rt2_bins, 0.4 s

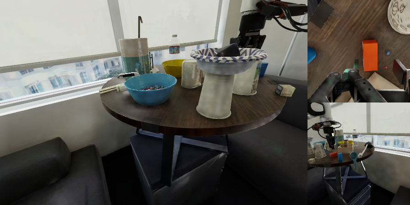R 424 -89 77, -1 1 -100, 31 95 0, 58. Camera 193 490 196, 75 -47 -47, -56 -82 -7

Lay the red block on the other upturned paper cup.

0 128 128 127 128 128 128 87
